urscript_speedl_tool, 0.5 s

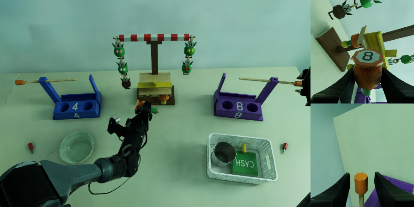R 538 604 490, 9 82 56, -12 57 -81, 41. L -45 598 382, 24 19 95, 32 -94 11, 42. Camera 766, -1 83 56, 100 2 0

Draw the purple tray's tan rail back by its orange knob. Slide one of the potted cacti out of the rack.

speedl(in_tool([0.000, 0.000, 0.000, 0.00, 0.00, 0.00]), a=5) # right
rq_move(147) # right
speedl(in_tool([-0.007, 0.018, 0.010, 0.02, 0.07, -0.43]), a=5) # left
rq_move(175) # left
